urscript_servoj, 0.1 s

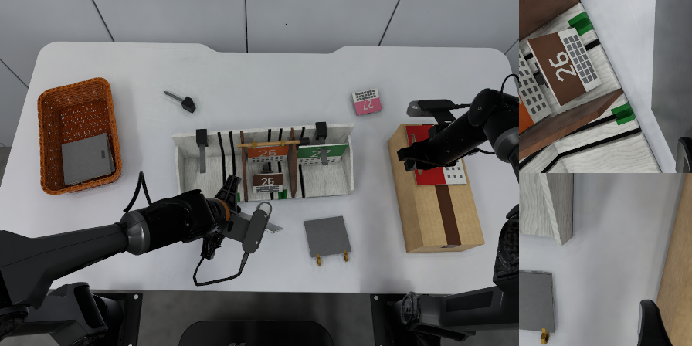R joints -13 93 -63 7 63 -25, 299 -336 165, 4 14 -99, 14 -98 -13, 33. L joints -59 87 -45 12 31 47, 189 51 150, 28 -23 -93, -88 33 -34, 5. Camera -5 3 877, 37 -1 -93, 0 -100 1
servoj([-0.2278, 1.6256, -1.0994, 0.1286, 1.0936, -0.4352]) # right
rq_move(170) # right
servoj([-1.0304, 1.5206, -0.7932, 0.2054, 0.5425, 0.8169]) # left
rq_move(243) # left

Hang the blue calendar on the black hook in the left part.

servoj([-0.1742, 1.6585, -1.1328, 0.1507, 1.0983, -0.6175]) # right
rq_move(171) # right
servoj([-0.9264, 1.5294, -0.8540, 0.1290, 0.7237, 0.7923]) # left
rq_move(255) # left
